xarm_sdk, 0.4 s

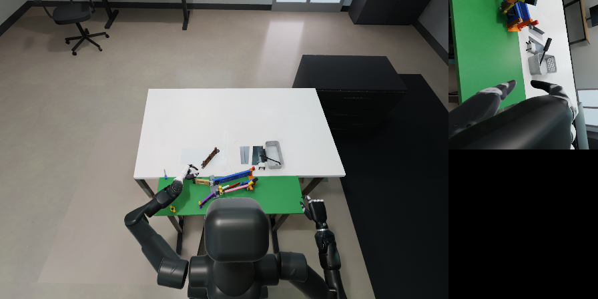R 313 -376 171, 76 39 -52, 61 -14 78, 21, tips 2 92 166, 2 133 185, -10 96 122, -27 101 119, -48 106 117. L 547 158 79, 23 -81 -53, 95 30 -4, 19, tips -4 105 163, -3 144 171, 7 110 114, 24 113 115, 42 111 114. Camera -88 40 1249, 56 -3 -83, -4 -100 1
right.set_servo_cartesian([313.1, -375.6, 171.3, 123.5, -20.2, 104.3])
right.set_gripper_position(189)
right.move_thumb(2.5, 92.0, 166.1)
right.move_index(1.6, 133.0, 184.5)
right.move_middle(-10.4, 95.9, 121.6)
right.move_ring(-27.3, 101.2, 119.3)
right.move_little(-47.8, 105.9, 117.5)
left.set_servo_cartesian([547.1, 158.2, 78.6, -176.0, 57.8, 110.8])
left.set_gripper_position(166)
left.move_thumb(-4.3, 104.5, 162.9)
left.move_index(-3.0, 144.4, 171.1)
left.move_middle(6.6, 109.7, 114.2)
left.move_ring(24.3, 112.5, 115.4)
left.move_little(42.3, 110.6, 113.6)

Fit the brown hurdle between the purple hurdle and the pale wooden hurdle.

right.set_servo_cartesian([313.1, -375.4, 171.3, 123.6, -20.3, 104.2])
right.set_gripper_position(235)
right.move_thumb(2.5, 92.7, 165.8)
left.set_servo_cartesian([582.4, 145.6, 83.9, -178.7, 54.4, 126.1])
left.set_gripper_position(219)
left.move_thumb(-4.3, 105.1, 162.7)
left.move_index(-2.9, 143.8, 170.9)
